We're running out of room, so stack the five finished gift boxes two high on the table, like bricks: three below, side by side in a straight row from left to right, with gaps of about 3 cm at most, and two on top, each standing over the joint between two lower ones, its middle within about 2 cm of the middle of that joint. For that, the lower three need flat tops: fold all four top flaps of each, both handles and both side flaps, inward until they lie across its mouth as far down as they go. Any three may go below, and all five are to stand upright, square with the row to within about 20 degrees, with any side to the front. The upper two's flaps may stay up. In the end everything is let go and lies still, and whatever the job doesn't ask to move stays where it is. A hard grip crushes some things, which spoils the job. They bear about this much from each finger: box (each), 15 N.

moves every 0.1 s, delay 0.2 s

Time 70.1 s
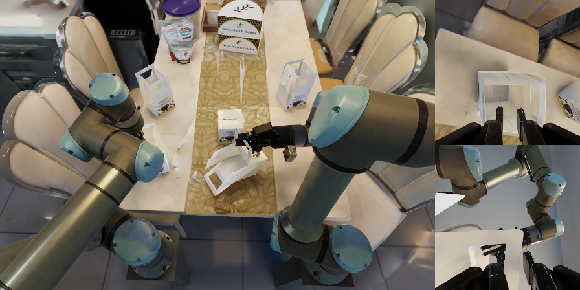C558 R513665363404479481520402504027 L433673371493596527477473593019

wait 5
R499506501
R498511503
R497516504
R498511503
R500510502
R502509501
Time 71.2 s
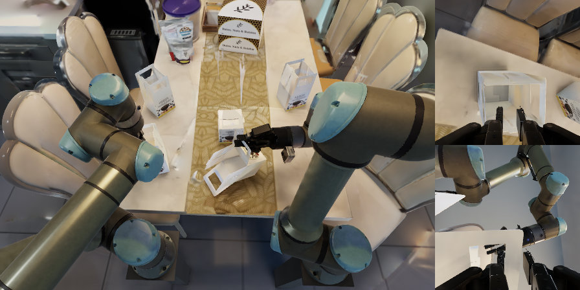C558 R512669364404479481520402504027 L433673371493596527477473593019

R507509504500500501500
R511505506499500502500
R510502506
R510501506499500502500
R511502507499500503500
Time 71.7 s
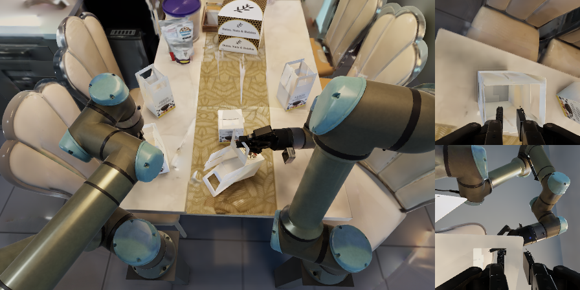C558 R515672366404478481522403504027 L433673371493596527477473593019

R515502509499500504500
R510501506
R510500507
R511500507500500501500
R515499509499500502500
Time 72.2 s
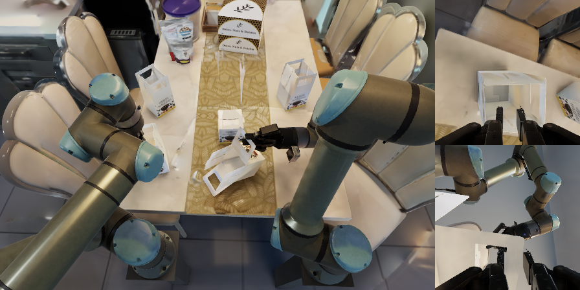C558 R520672369405474481526403505027 L433673371493596527477473593019

R515499509
R514499509499500502500
R511500507
R511500506500500502500
R512500507
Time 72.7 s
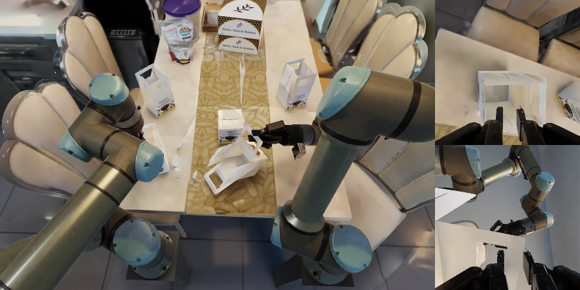C558 R526672373406471482528404506027 L433673371493596527477473593019

R514500509
R514499509499500501500
R513500509
R514501509
R514503509
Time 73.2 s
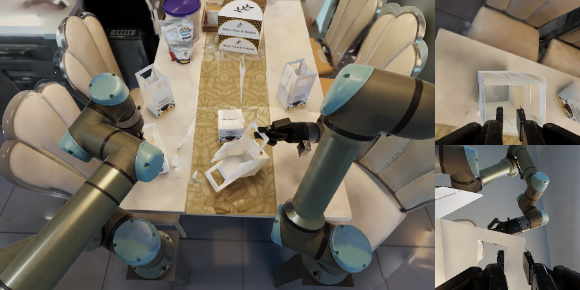C558 R532672376407469482530405506027 L433673371493596527477473593019

R514503509
R513504508
R512503507
R509503505
R508502505
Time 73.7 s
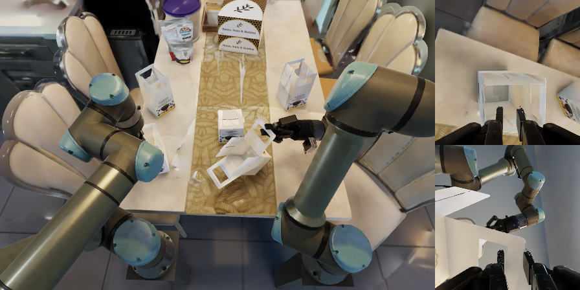C558 R538673379407469482530405506027 L433673371493596527477473593019

R507503505
R508504505
R507504504
R507503504
R506503504
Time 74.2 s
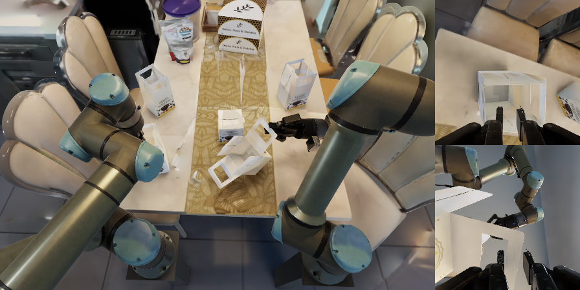C558 R541675381407469482530405506027 L433673371493596527477473593019

R506503504
R505503503
R505502502
R504502502
R504502502
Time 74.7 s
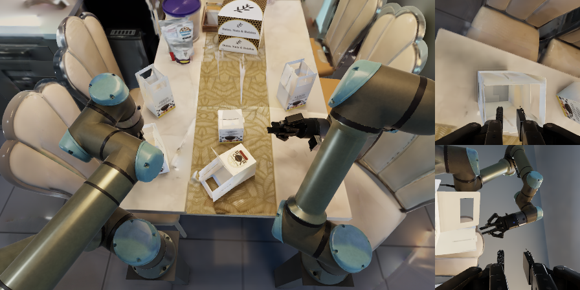C558 R544676383407469482530405506027 L433673371493596527477473593019

R503502502
R503501502501500499500
R503501502
R503501502
R503501501
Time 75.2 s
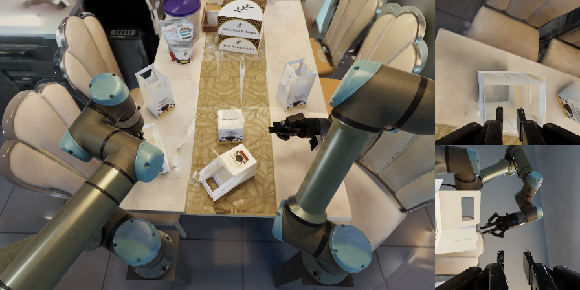C558 R545676384406470482529405506027 L433673371493596527477473593019

R503501501
R503502501500500499500
R502501502
R502501502
R502501502500500499500
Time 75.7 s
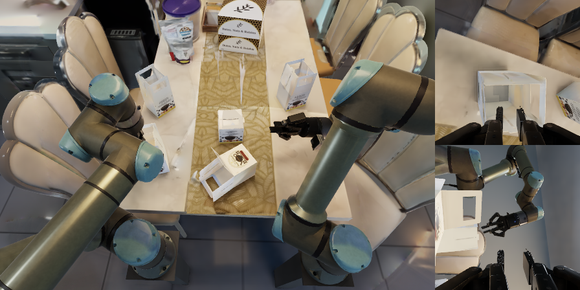C558 R546677384406471481529404506027 L433673371493596527477473593019

R503501501
R503502501
R502501501
hold
hold
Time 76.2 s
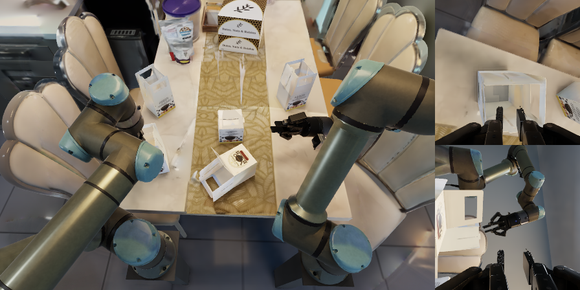C558 R547677385406472481528404505027 L433673371493596527477473593019

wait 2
R496499497502499495500
R491498494504499490500
R486496491506498487500
R485496491506498487500
R486496491506498488500
R486496491505499487500
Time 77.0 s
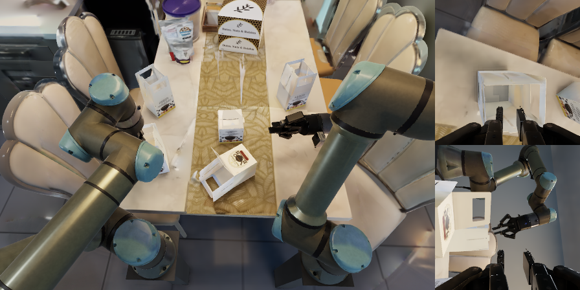C558 R543677383403485478515401501027 L433673371493596527477473593019

R486496491505499488500
R486496491505498487500
R486496491506498488500
R486496491506498487500
R486496491506499488500
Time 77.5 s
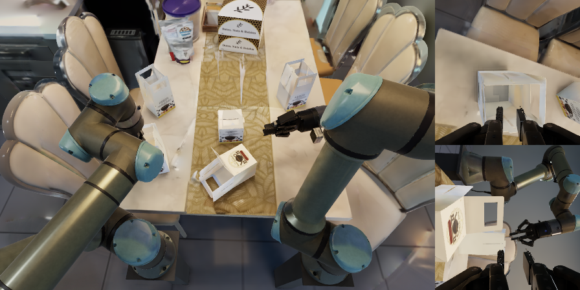C558 R537675379403507476495400494027 L433673371493596527477473593019

R486496491505498487500
R486496491505498488500
R486496491505498488500
R487496491506499488500
R487496491506499487500
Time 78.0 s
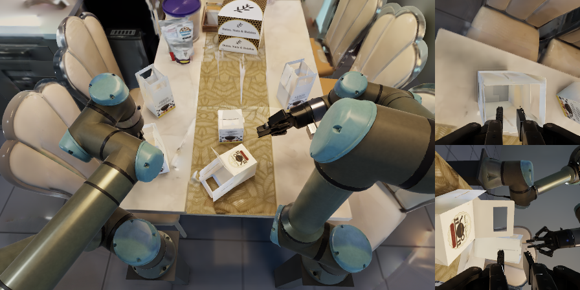C558 R531674376407527474476404486027 L433673371493596527477473593019

R487496491506498487500
R486497490505498488500
R486497490505498488500
R486497491505498488500
R487496491506498487500
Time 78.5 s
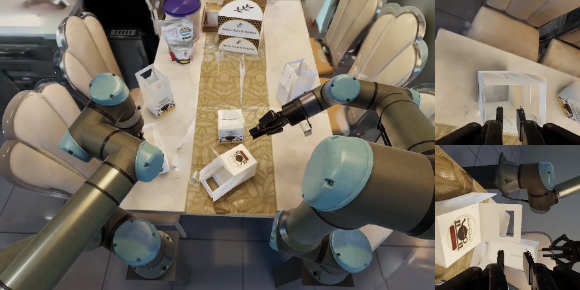C558 R525673372415547475458412478027 L433673371493596527477473593019

R487496491506498487500
R487496490506499488500
R487497491505499488500
R487497491505499488500
R487496491505498487500
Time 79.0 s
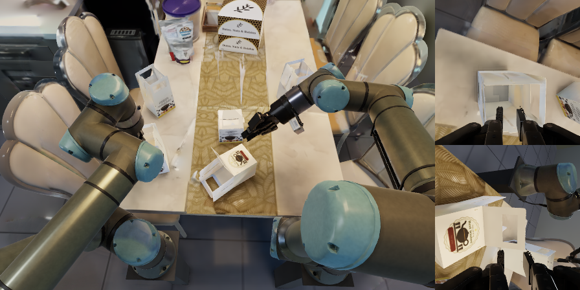C558 R519671369427564478442424470027 L433673371493596527477473593019

R487495492506498488500
R487495492506498487500
R487496492506498488500
R487496491506498487500
R487496491506498488500
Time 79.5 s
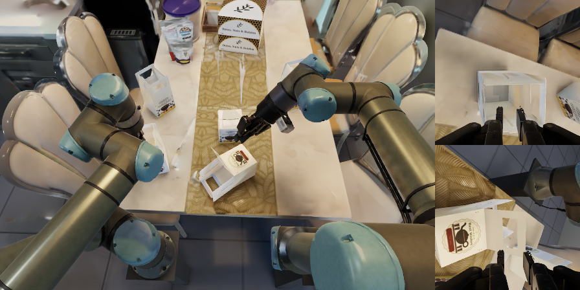C558 R513670365442579481429440463027 L433673371493596527477473593019

R487495492506499488500
R488498492506498488500
R488501492505498488500
R488504492505498488500
R487505492505499488500
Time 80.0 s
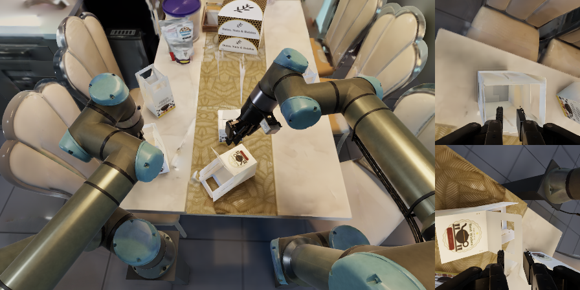C558 R507669362459590487421458456027 L433673371493596527477473593019

R487505492506499488500
R488504492506498488500
R489503493505498489500
R490503494504499490500
R491503495503499492500
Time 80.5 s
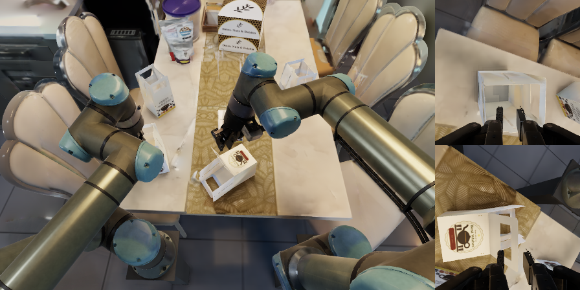C558 R502671359477597493415477452027 L433673371493596527477473593019

R492503495503499493500
R493502496503499493500
R493502496503499493500
R494502497503499494500
R495502496503499495500
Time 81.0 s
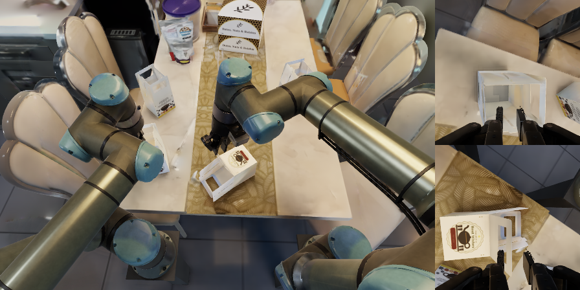C558 R498672357489599497414489450027 L433673371493596527477473593019

R496502497502500496500
R496501497502500496500
R496501498501499497500
R496501497502499497500
R497501498501499497500
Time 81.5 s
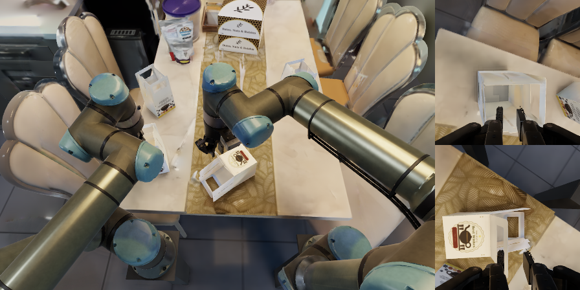C558 R496673356497600500414497449027 L433673371493596527477473593019

R497500498502500497500
R498500498501500497500
R498501498
R498501498501500498500
R498501498501499498500
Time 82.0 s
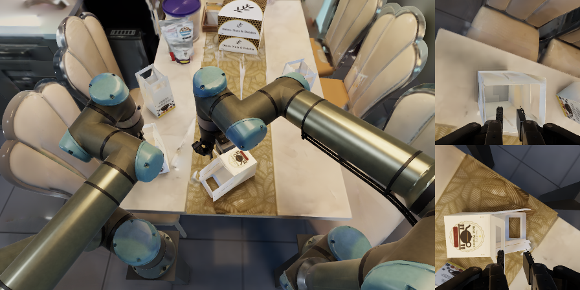C558 R495673355501600502414501449027 L433673371493596527477473593019

R497500498501499497500
R497500499
R498500499501500498500
R498501499501500498500
R498501498
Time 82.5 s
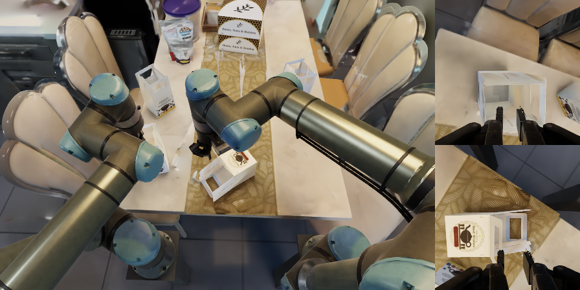C558 R494674354504600503415505448027 L433673371493596527477473593019

R497501498501500498500
R498500498501500498500
R498500499
hold
hold
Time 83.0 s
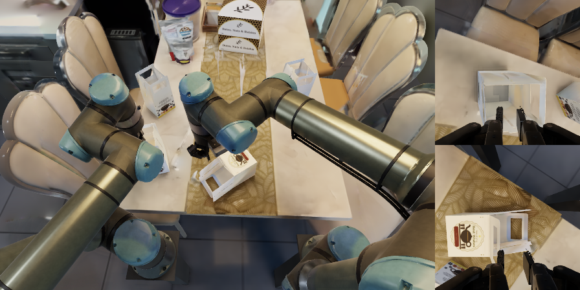C558 R493674354507600504415508448027 L433673371493596527477473593019

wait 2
R505503502
R509506505
R513509508500499500500
R512508508
R511507507
R507510505
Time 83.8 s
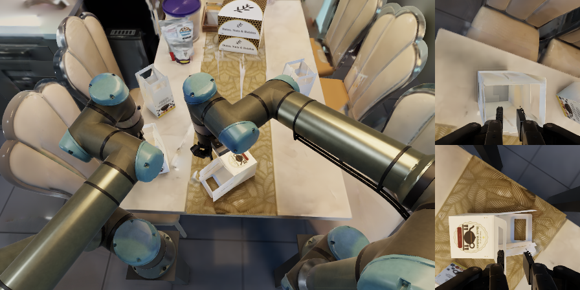C558 R496677356507600504415508448027 L433673371493596527477473593019

R504514503
R502515502
R503515502
R503515502
R504517502
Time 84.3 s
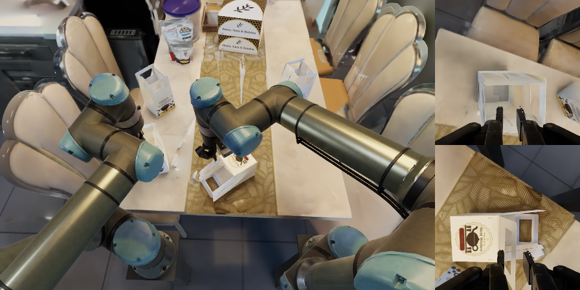C558 R498682357507600504415508448027 L433673371493596527477473593019

R503517502
R508509503
R512502504
R516495505499500501500
R511497503
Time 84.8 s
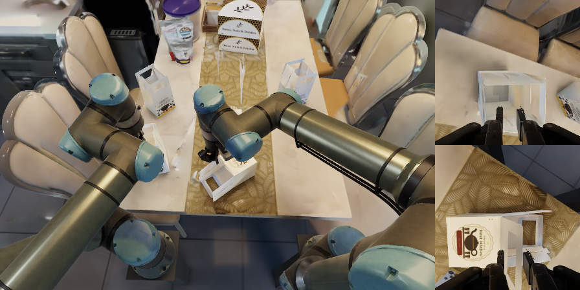C558 R501687358507600504415508448027 L433673371493596527477473593019

R510495504499500502500
R510495505499500502500
R513492508498500503500
R509495506
R509495506498500502500
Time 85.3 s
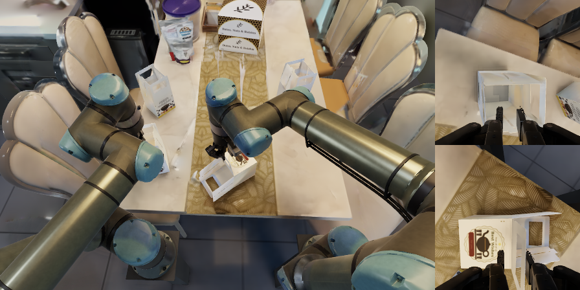C558 R506685360504600502415505448027 L433673371493596527477473593019

R510494507498500503500
R513493509498500504500
R513493509498499504500
R513494508498500503500
R510495506498500503500
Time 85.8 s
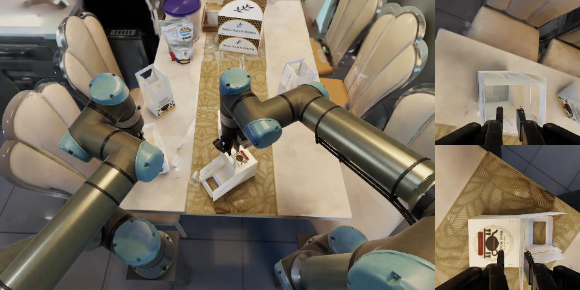C558 R511682364499600500415499447027 L433673371493596527477473593019

R510495507499500503500
R511496508498499503500
R514496509498500503500
R513496509497500503500
R513495509498500504500
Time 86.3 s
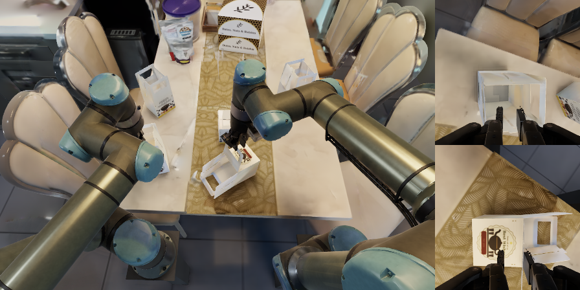C558 R516680367495600496415494447027 L433673371493596527477473593019

R513495509498500504500
R512496507498500503500
R512498507498500503500
R512498508498500504500
R513499510497500504500
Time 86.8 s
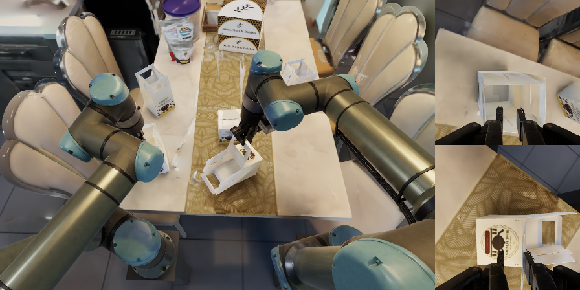C558 R522678370490599493416487448027 L433673371493596527477473593019

R513499508497500504500
R514499509497500504500
R514499509497500505500
R512499507498500504500
R511500508498500504500
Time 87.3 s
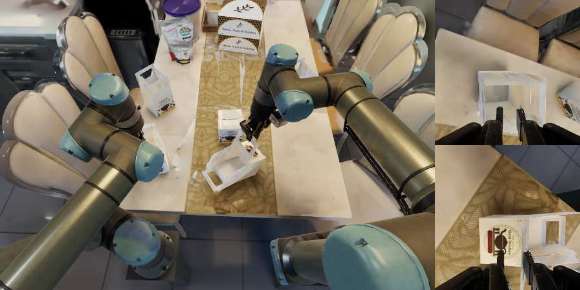C558 R528678374483598489417479449027 L433673371493596527477473593019

R512501508498500503500
R513502509497500504500
R513502509497500504500
R514502510497500505500
R514502510497500504500
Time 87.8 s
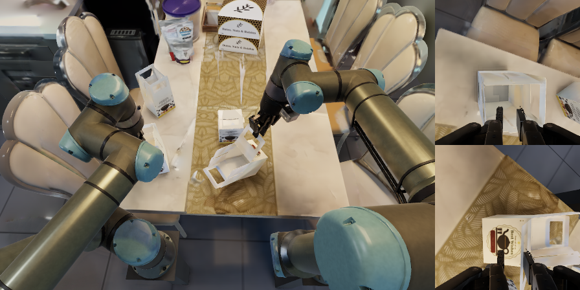C558 R533678377477596486418473450027 L433673371493596527477473593019

R512502508498500503500
R511503507498500503500
R511504508497500504500
R513505509497500505500
R513504509497500505500
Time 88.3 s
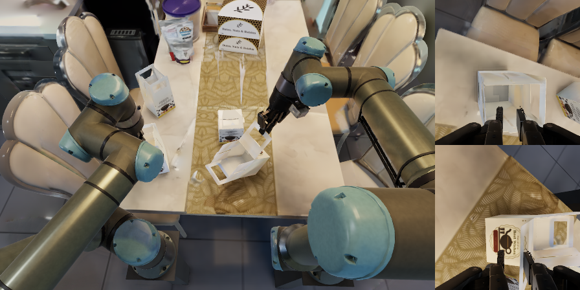C558 R540680381470594482420465451027 L433673371493596527477473593019

R514504509497500504500
R513505509497500504500
R511505508498500503500
R511505507498500503500
R511506508498499503500
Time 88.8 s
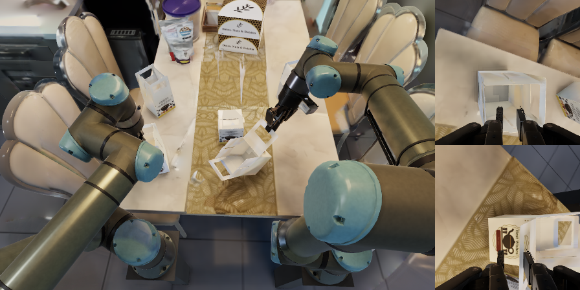C558 R545681384465591478422459452027 L433673371493596527477473593019

R513507509498499503500
R512507509499500503500
R513507508498500502500
R509505506
R509506506
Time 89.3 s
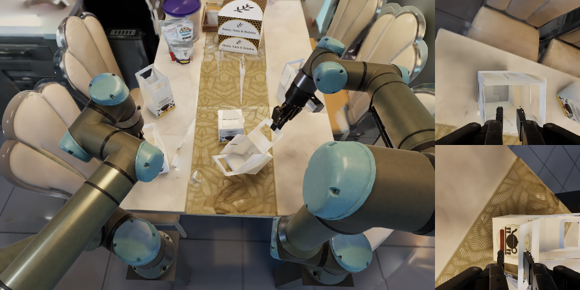C558 R550684388461589476424454453027 L433673371493596527477473593019

R510507507
R513509509
R510507507
R503500502503500497500
R496494497505500494500
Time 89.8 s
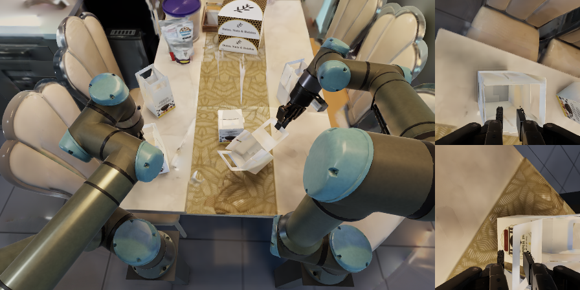C558 R555687390461588475425453453027 L433673371493596527477473593019

R491490494507500491500
R490490493506500491500
R491491494506500491500
R492494494506500491500
R492498494507500490500
